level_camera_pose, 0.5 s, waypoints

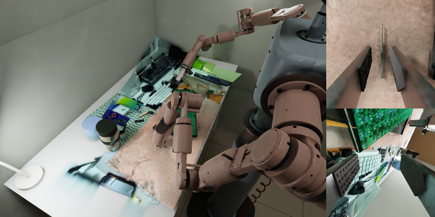R 92 733 1021, -49 51 -70, -2 -81 -58, 60. L -8 799 593, -16 98 12, 56 -1 83, 26. Camera 822, 0 69 72, 100 0 0
R523683505451551430498419442060 L498700398484598512556499583026

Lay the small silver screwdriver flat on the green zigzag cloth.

L498701398483598511556500583024
